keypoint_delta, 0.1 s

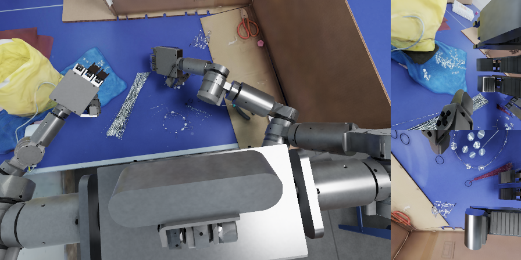R -76 854 417, 42 85 33, 69 -7 -72, 105, tips -60 -36 151, -93 -155 147, -69 -176 144, -5 -90 64. L -348 742 276, -16 97 19, 13 -17 98, 22, tips -57 92 119, -57 117 115, -34 140 123, -11 105 32. Camera 910, 0 99 17, 100 0 0

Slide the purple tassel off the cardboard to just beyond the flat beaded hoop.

R502500498497498505504499499t500500500i500500500m500500500r500500499 L500500500501499504500501495t500500499i500500500m500500500r500500501
